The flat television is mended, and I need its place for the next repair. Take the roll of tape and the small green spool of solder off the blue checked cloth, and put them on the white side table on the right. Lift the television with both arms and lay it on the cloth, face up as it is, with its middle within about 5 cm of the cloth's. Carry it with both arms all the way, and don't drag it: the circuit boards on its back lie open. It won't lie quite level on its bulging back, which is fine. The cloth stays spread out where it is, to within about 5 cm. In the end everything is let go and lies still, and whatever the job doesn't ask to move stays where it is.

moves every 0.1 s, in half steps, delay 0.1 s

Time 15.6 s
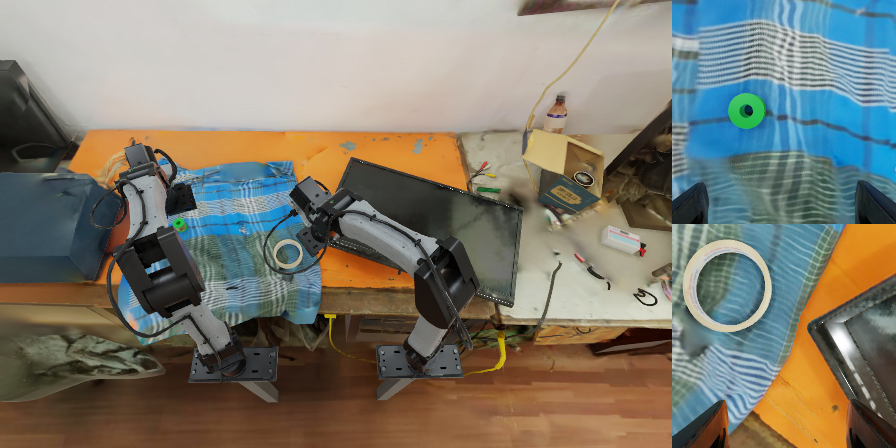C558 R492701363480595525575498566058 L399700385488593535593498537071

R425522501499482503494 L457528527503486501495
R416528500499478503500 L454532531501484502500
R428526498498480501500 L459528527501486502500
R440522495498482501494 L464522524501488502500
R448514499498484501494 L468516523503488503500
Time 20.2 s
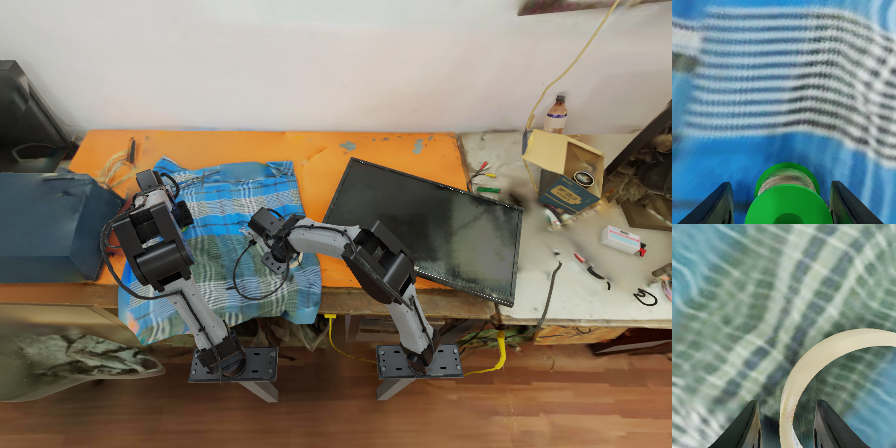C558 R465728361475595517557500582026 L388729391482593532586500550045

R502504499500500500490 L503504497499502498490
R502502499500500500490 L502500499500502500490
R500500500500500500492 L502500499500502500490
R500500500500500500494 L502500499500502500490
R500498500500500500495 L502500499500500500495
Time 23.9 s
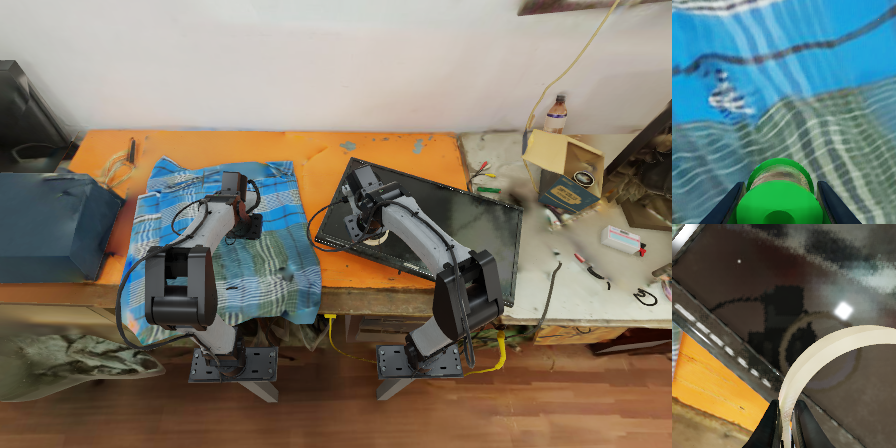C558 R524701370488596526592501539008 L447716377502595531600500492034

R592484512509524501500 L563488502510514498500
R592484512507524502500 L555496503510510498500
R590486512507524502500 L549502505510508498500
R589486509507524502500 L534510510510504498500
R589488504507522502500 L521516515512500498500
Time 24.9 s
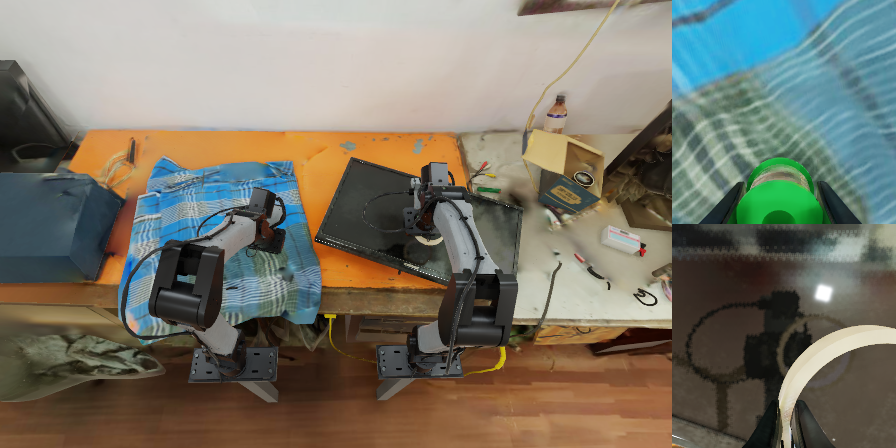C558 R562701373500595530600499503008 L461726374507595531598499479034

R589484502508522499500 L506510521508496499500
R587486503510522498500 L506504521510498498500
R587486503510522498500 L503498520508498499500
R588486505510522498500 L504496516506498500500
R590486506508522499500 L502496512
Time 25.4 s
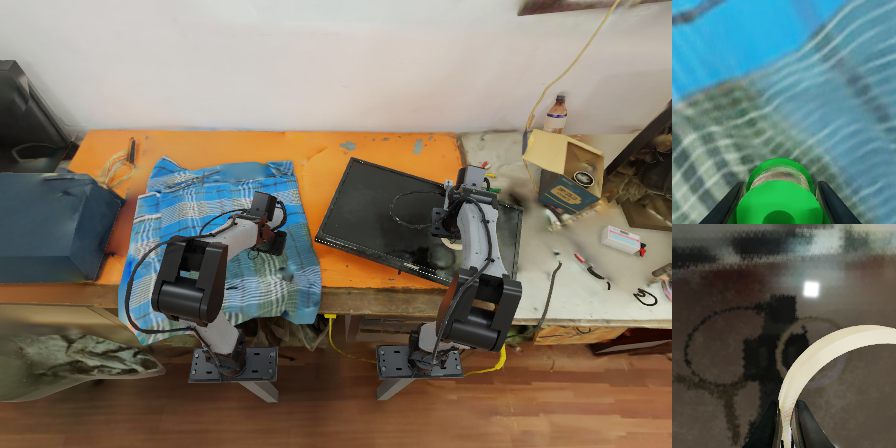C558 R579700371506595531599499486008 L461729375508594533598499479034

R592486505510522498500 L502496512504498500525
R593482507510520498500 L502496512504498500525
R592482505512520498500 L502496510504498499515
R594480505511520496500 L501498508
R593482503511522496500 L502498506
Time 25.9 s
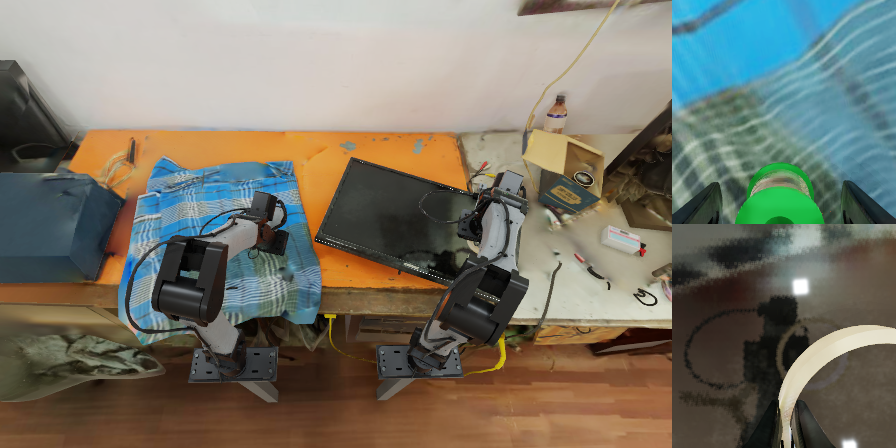C558 R597701369510595530595499470008 L461729376508593535598500479058

R592482501509522496500 L501498504
R594482500511522496500 L501480504
R595482496510522494500 L501462504
R594482494510522494500 L500446504
R596482493509522495500 L494424502503498501500
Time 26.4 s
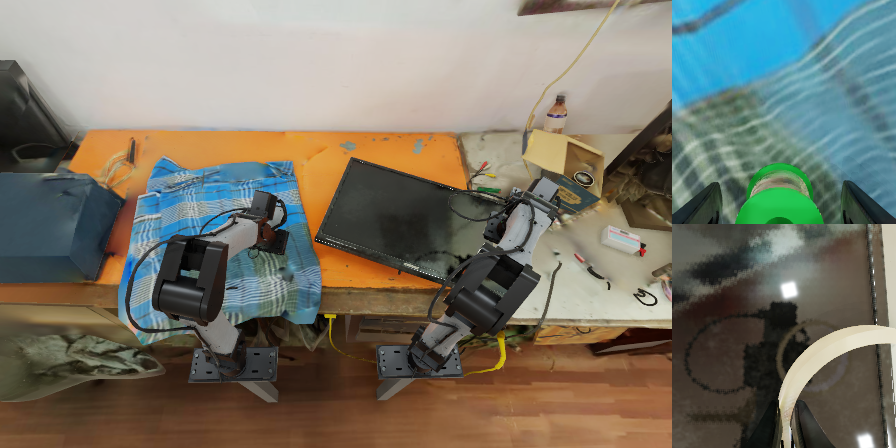C558 R615701367516594530589499455008 L462728376508594534598499480058

R598484492509524495500 L490408495503496501500
R597484490509524495500 L484404491503494501500
R596484489510524494500 L462414478503486501500
R598482488510524494500 L444426466501480502500
R598482488510524494500 L428434459501474502500
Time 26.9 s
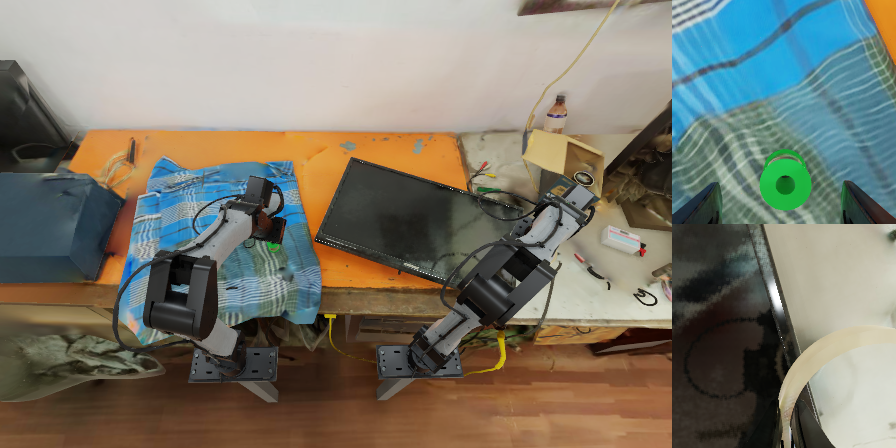C558 R633701363521594528581499441008 L460713377507592538599500483058

R598484488508526493500 L422440459503470501508
R596484487508526493500 L420444460503470501508
R595484485509526495500 L420448458504468500500
R572484487506522493500 L442462467503478501500
R573484485506522493500 L444462466503478501500
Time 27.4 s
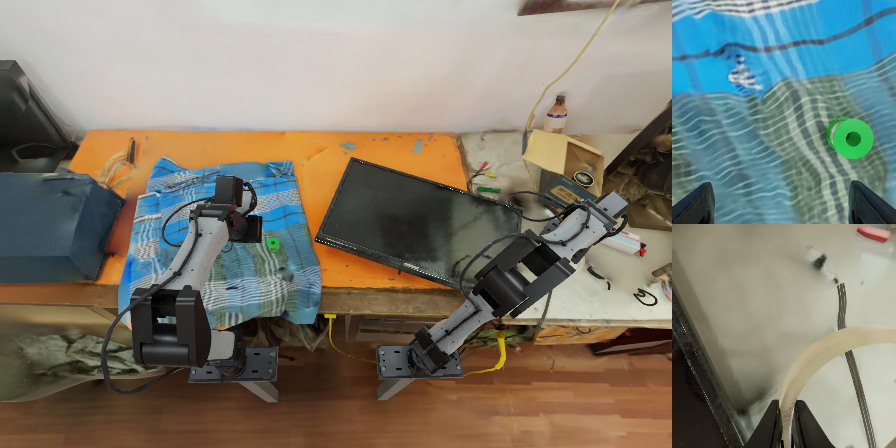C558 R650701360527592527572499430008 L445704371499591541600500503065

R577486483505524496500 L439462464503476501500
R593486479507526495500 L425456460504470500500
R573490478505522496500 L443460468505478502500
R567492474503522497500 L445458470507478502508
R567490479503522497500 L442454471507478502508
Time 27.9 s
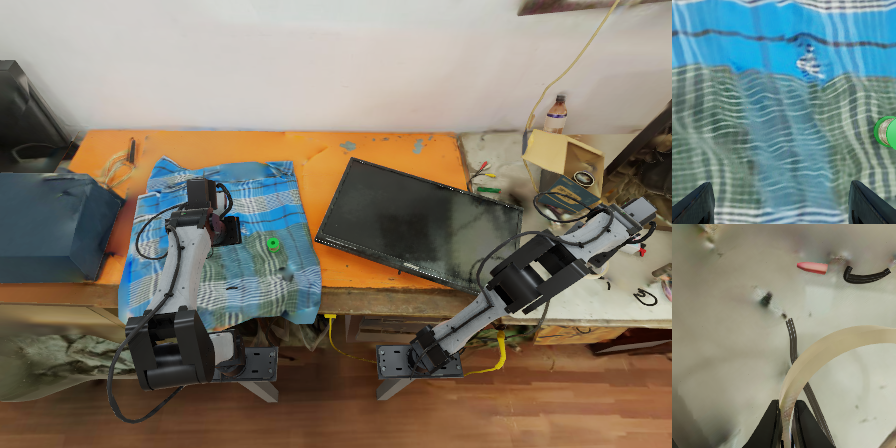C558 R663701358531591526563500423008 L433699365491590542598501519067

R576488479503524497500 L435450469509476501500
R567490474503524497500 L445450474509480501500
R543492477502518499500 L461458476507486502500
R521492483500512500500 L469466480504490500500
R513490489499508498500 L473468480504492500500
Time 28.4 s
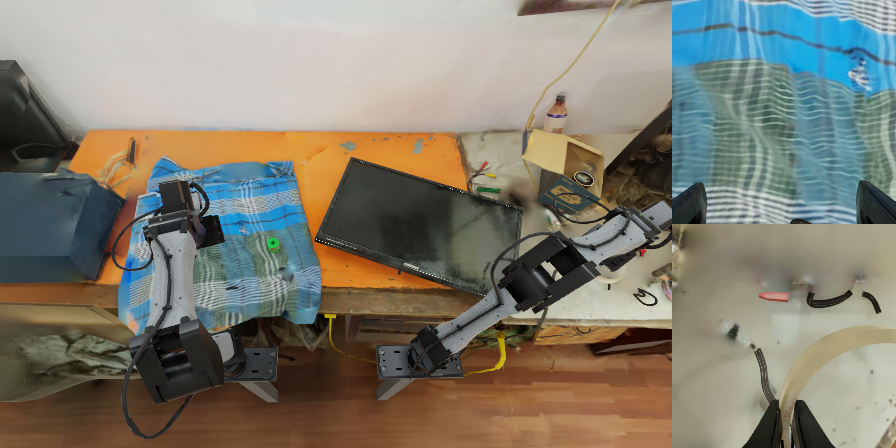C558 R673701356534591524556501417008 L421693361483589543594501535072

R511490489499508498500 L477468485505494502500
R511492489501506497500 L484468487507496502500
R512492491501506497500 L487470488507498502500
R512492491501506497500 L485470489506498500500
R510492494 L486470491506498500500
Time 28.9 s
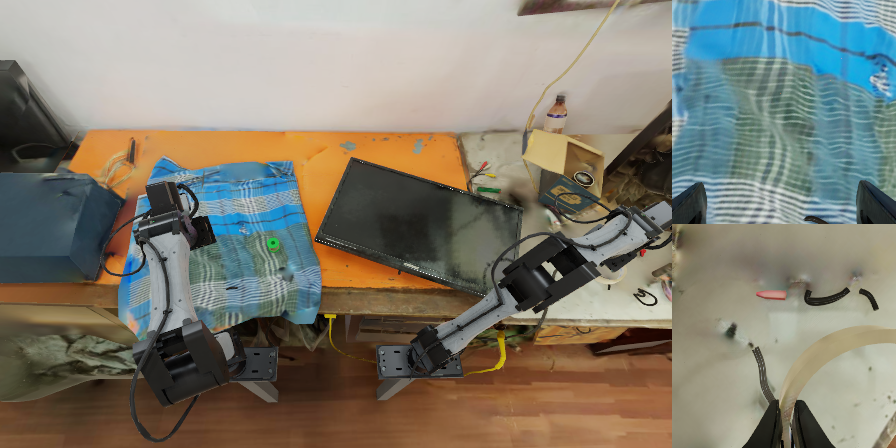C558 R674701355534591524555501416008 L416692358480589542591501541072

R507496495 L486470492506498500500
L493474494
L500478496
L504480499504504500500
L504480499504504500500
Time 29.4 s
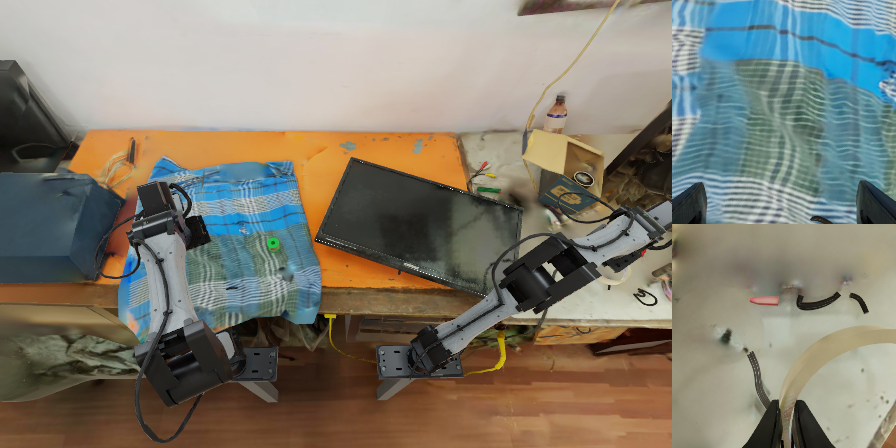C558 R675700354536590523553501415008 L414690357479588542590501544072

L504480499504504500500
L504480499504504500500
L502482499504504500500
L501488497
L501496497
hold
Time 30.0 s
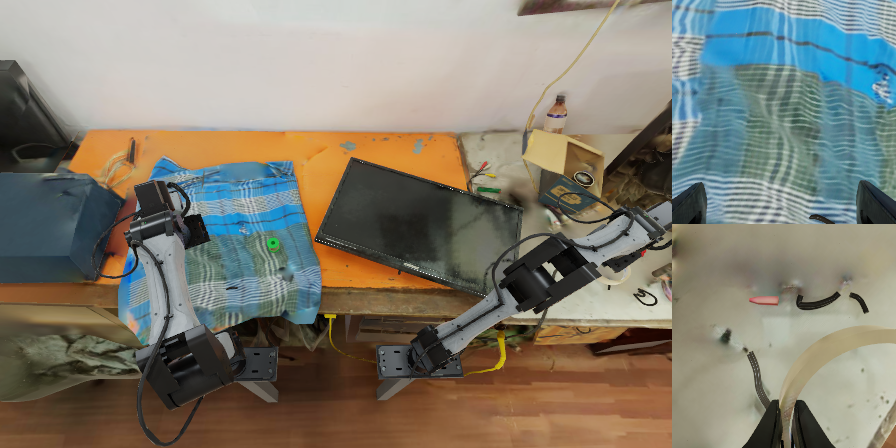C558 R675700354536591523553501415008 L414688357479587544591500542072

hold
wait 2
R506524498497502503500
R512548498495506508500
R518572495492510512500
R524582495492512514500
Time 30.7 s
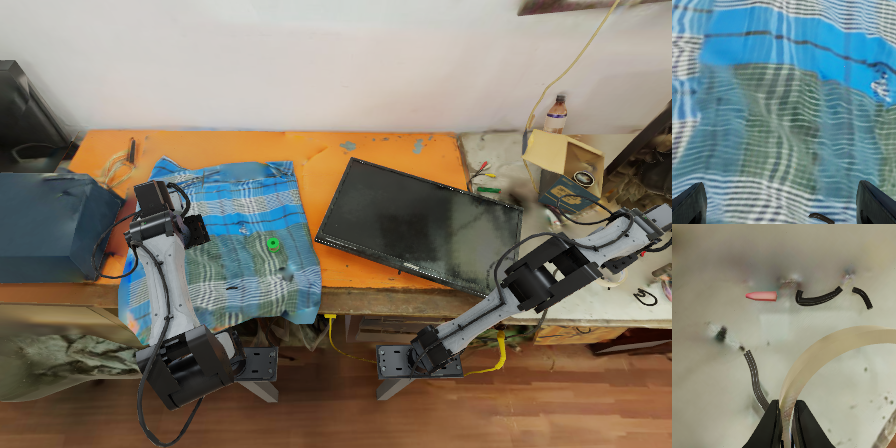C558 R675705354533592521552501415008 L415688357480588544591500542072

R524570495494514511500
R522556496496512506500
R516546498497510503500
R515538501498508501500
R513524501
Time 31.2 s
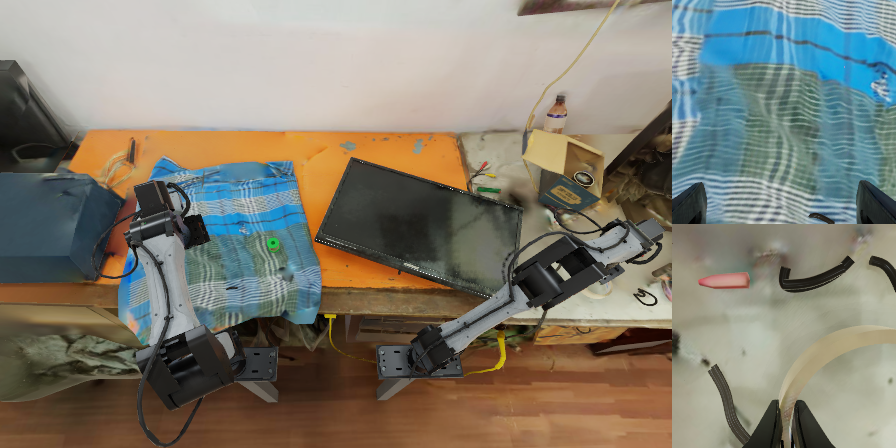C558 R678721353525596514546501411008 L415688357480588544591500542072

R511522500
R507518502
R504522500
R499526498
R499526498
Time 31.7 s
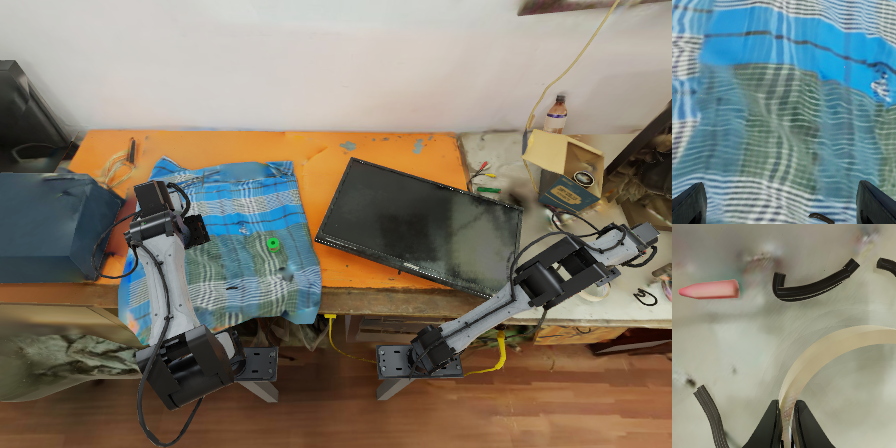C558 R679726353526595514545501411008 L415688357480588544591500542072

R500520500
R499520498
R499522498
R497522497
R497518497498500501531
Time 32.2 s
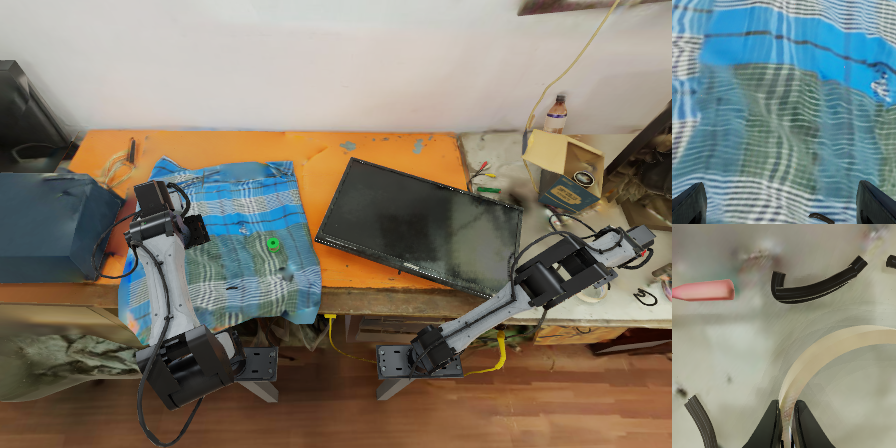C558 R680729353527595514545501411008 L415688357480588544591500542072

R497514497498500501531
R497510499498500501518
R497510497
R495510498
R494510496
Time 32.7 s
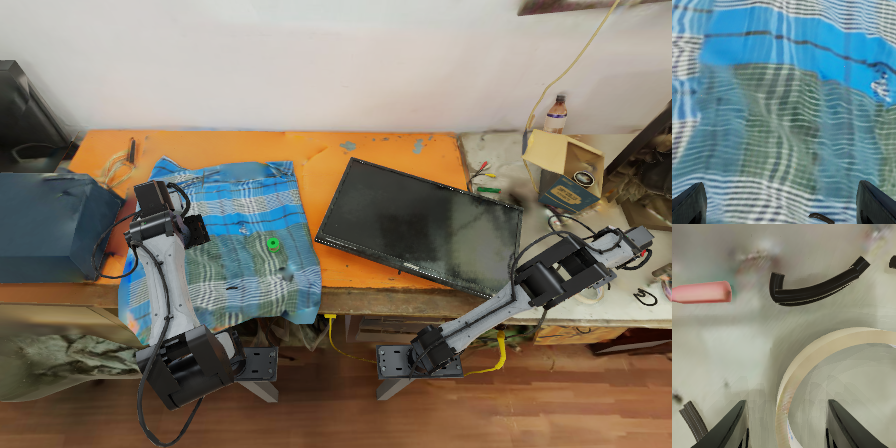C558 R680729353528595514545501411038 L415688357480588544591500542072

R495510498
R495508498
R497504499
hold
hold
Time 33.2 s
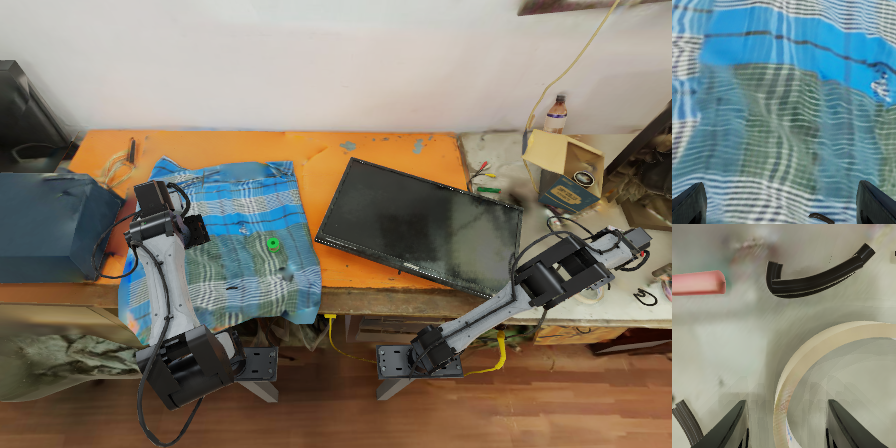C558 R679731353526595514545500411038 L415688357480588544591500542072

hold
R500472500
R500444500
R499398503
R500358504
R465350509501492497500
R425360512501484502500
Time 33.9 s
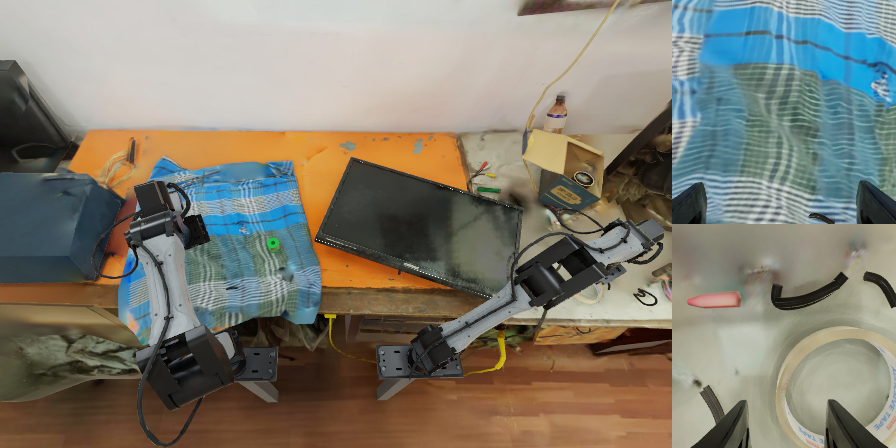C558 R681719354527595514545500411038 L415688357480588544591500542072

R394398513500478504500
R387422524501472502500
R389446528502470499500
R424460525504476499500
R433462526507478495500
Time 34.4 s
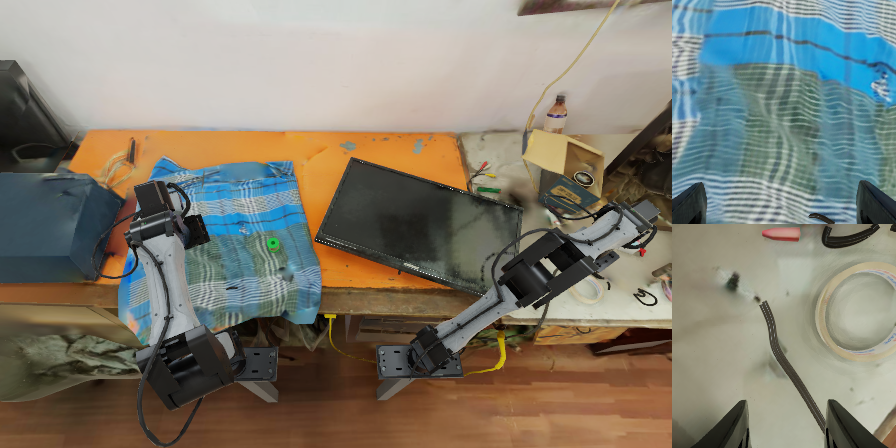C558 R664708355522597514555499416038 L415688357480588544591500542072

R432460530510476492500
R414460533510472492500
R435452536512476491500
R437452537513476489500
R434458534512476491500
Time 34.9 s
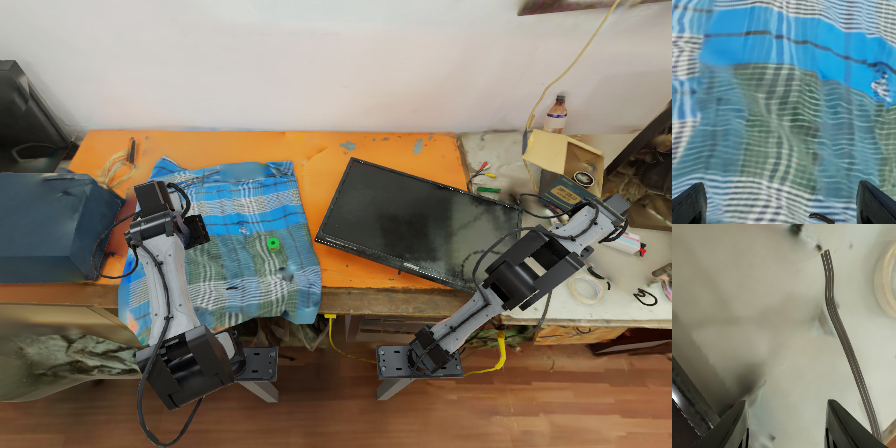C558 R650707358520597516565500424038 L415688357480588544591500542072

R415466531509474495500
R433462532510478494500
R433460532512478493500
R428464530510476494500
R413466529510472494500
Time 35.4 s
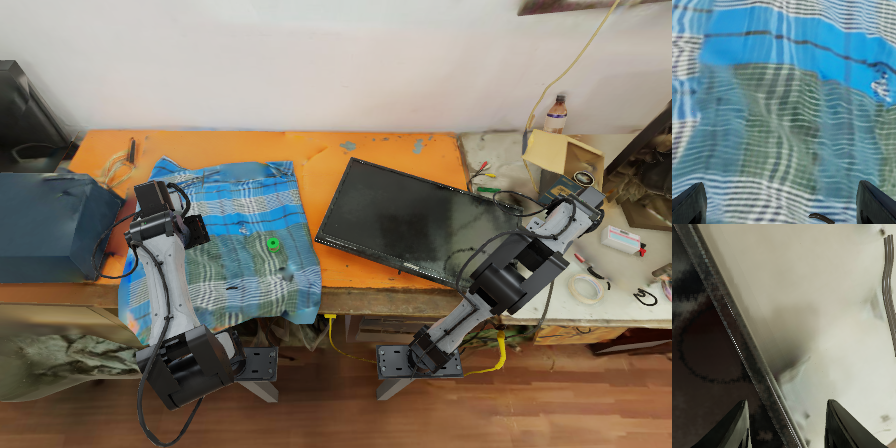C558 R636706362518596519574500432038 L415688357480588544591500542072

R430466529510476494500
R431466527511478496500
R429468527511478496500
R413470525509474496500
R428470524509478496500
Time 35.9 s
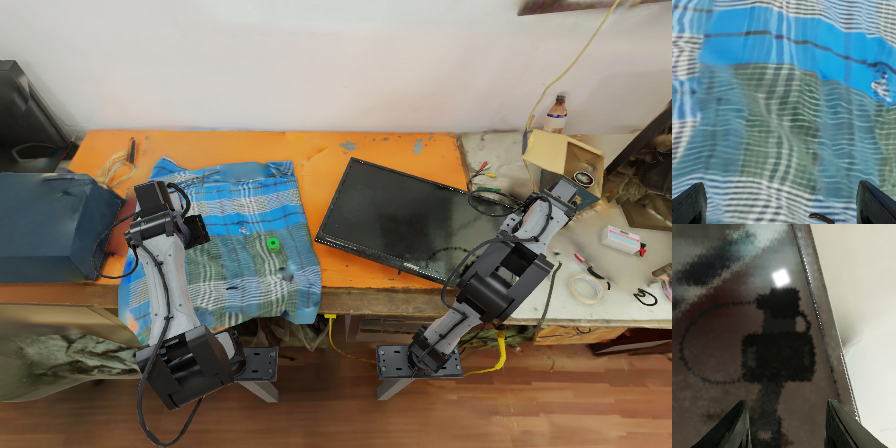C558 R622705366516596523583500444038 L415688357480588544591500542072

R430468523509478496500
R424472521509478496500
R409476520510476498500
R428474519510480498500
R432472518510482498500
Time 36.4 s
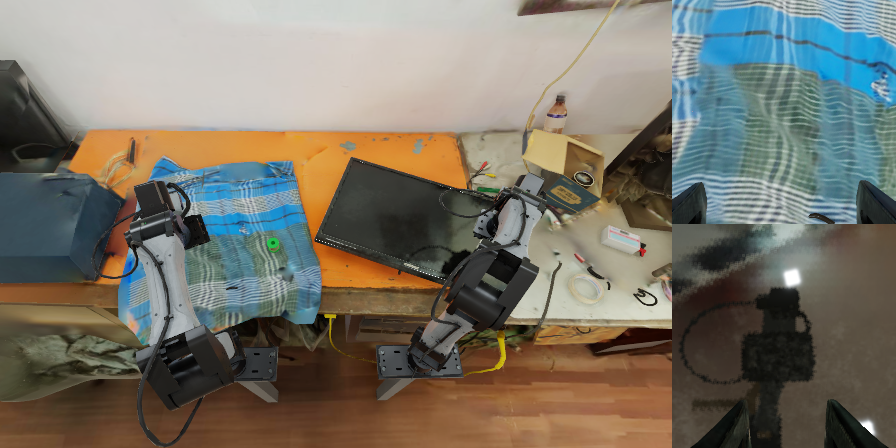C558 R606704369512596525591500458038 L415688357480588544591500542072

R427476517510482498500
R410478516508478499500
R426476514508482499500
R432476513508484499500
R427480511508484499500
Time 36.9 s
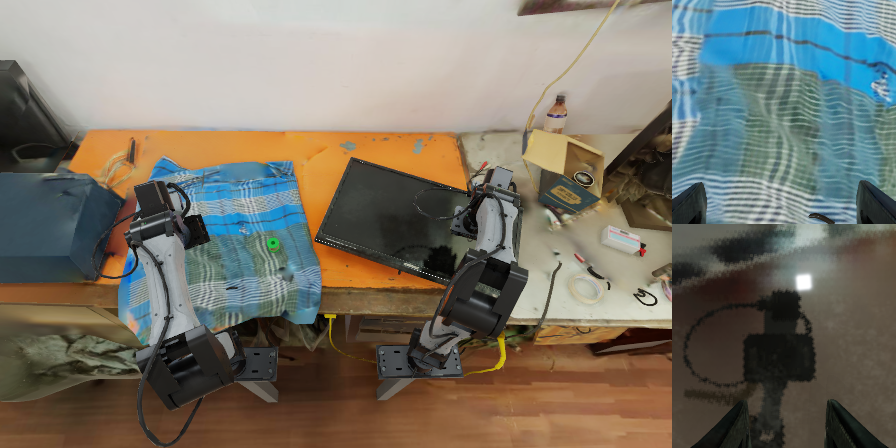C558 R592703373508595528596500471038 L415688357480588544591500542072

R412482510508480499500
R428480508508484499500
R435478508508486499500
R431480510508486499500
R416482509508482499500
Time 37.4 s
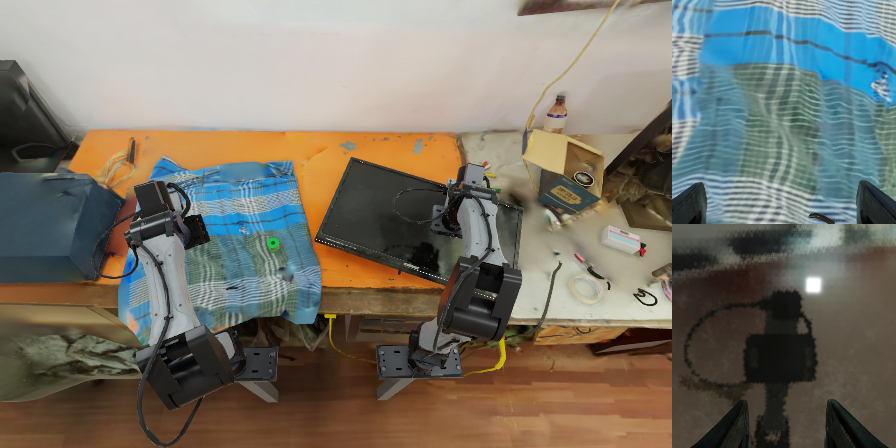C558 R578703375505596529599500483038 L415688357480588544591500542072

R430480508509484501500
R434480506509486501506
R429480506511486500506
R415482507509482501500
R431480505509484501500
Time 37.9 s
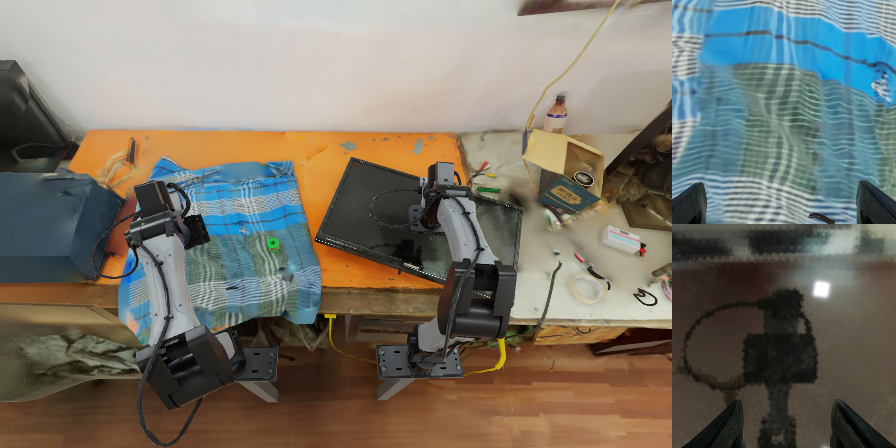C558 R562704376501595530600500497043 L415688357480588544591500542072

R436480506509486501500
R430482508509484501500
R414484510509480501500
R431484510509484501500
R433486511507486502500
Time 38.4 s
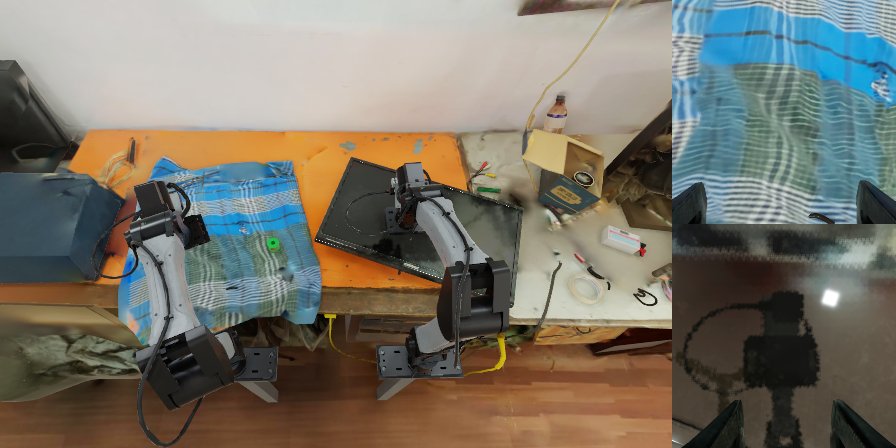C558 R547704376496595531599500511043 L415688357480588544591500542072

R428484513508486503500
R413484514510482503500
R429480515510484503500
R430478514510486503507
R425478516510484503507
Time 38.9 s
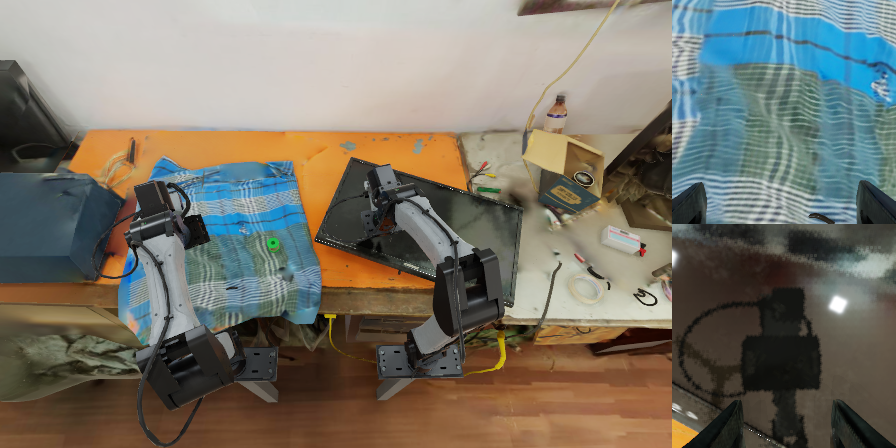C558 R533705376492595529597500524045 L415688357480588544591500542072

R411482515510480503500
R425482512508484505500
R429482510508484505500
R423480511508482505500
R406482513508478505500
